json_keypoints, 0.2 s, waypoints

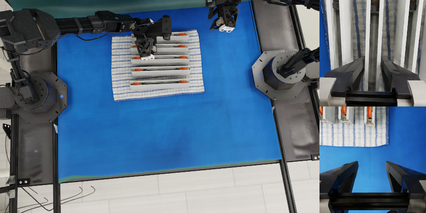R 202 -211 122, 0 41 -91, 100 0 0, 43. L 157 8 43, -3 -39 -92, -100 7 0, 21. Camera -284 25 959, 21 -1 -98, -10 -100 -1
{"right": {"points": [201.9, -260.2, 231.3, 171.0, -211.3, 121.6, 233.9, -211.6, 121.8]}, "left": {"points": [160.6, 53.9, 153.2, 137.0, 9.2, 42.5, 177.7, 6.2, 42.6]}}

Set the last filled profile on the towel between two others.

{"right": {"points": [201.8, -260.3, 231.3, 170.5, -211.4, 121.5, 234.2, -211.6, 121.7]}, "left": {"points": [160.6, 50.9, 156.0, 146.7, 4.1, 45.9, 166.6, 2.6, 45.8]}}
